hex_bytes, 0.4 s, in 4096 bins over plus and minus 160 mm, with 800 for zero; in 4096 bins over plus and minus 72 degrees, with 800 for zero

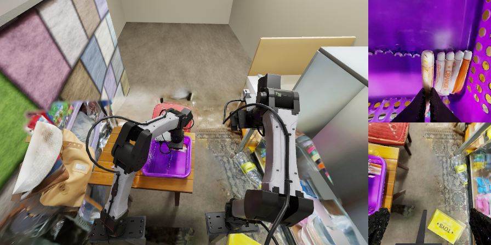R 236 503 413, -2 90 43, 100 1 4, 94. L -28 765 469, 0 100 1, 11 -1 99, 7. Camera 810, 1 76 64, 100 -1 0

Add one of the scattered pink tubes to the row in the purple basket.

8008008008008008000007FD7FC7FA808804802FE8
